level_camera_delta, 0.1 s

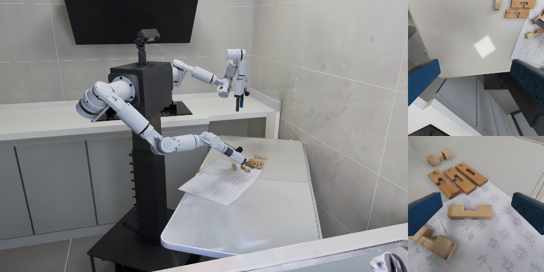R 234 728 1558, 71 61 35, 44 0 -90, 94. L 219 490 1858, -2 100 1, -34 0 -94, 94. Camera 778, 0 34 94, 100 0 0

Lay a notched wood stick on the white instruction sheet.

R500503501500501501500 L500500500
